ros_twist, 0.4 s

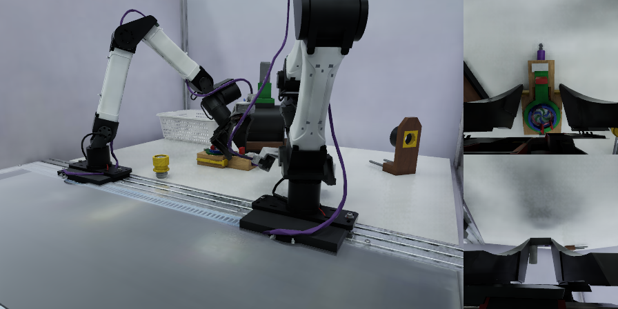R 171 -298 44, 17 -20 -96, 82 57 3, 46. L 285 9 48, -1 -70 -72, -100 1 0, 84. Camera -598 -497 284, 83 50 -23, 51 -86 0

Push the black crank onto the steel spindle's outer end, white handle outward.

right_twist: {linear: {x: 0.048, y: 0.059, z: 0.030}, angular: {x: 0.54, y: 0.22, z: -0.22}}
right_gripper: {position: 0.000}
left_twist: {linear: {x: 0.002, y: 0.000, z: -0.016}, angular: {x: 0.00, y: -0.01, z: 0.01}}
left_gripper: {position: 0.076}
